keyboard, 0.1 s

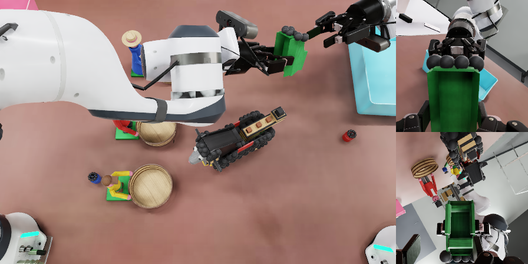R 296 636 503, -88 11 -46, 35 -49 -80, 63. L 194 625 444, 90 34 28, 41 -46 -79, 55. Camera 896, -2 93 36, 100 2 0

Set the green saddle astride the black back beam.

R> x1 L> a3 s6 k1 e1 j3 x40
